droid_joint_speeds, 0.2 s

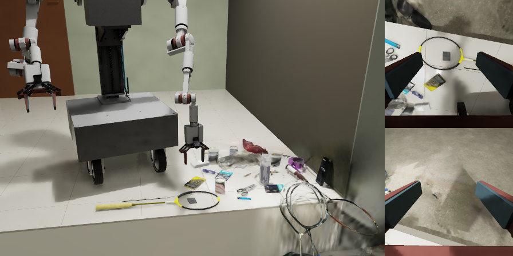R joints 116 -78 -85 -90 13 67 -6, 722 -402 632, 77 -1 -64, 0 -100 1, 78. L joints -127 -104 137 -9 -24 46 -24, 619 225 261, 3 0 -100, -8 -100 0, 78. Torso joints 318. Base. Camera 1968 -372 977, -86 38 -34, 40 92 0

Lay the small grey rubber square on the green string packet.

[0.12, 0.01, 0.02, -0.16, -0.01, 0.28, 0.02, 0.00, -0.10, -0.01, -0.01, -0.01, -0.11, 0.24, 0.06, 0.00, -0.098, 0.000, 0.000, 0.00]
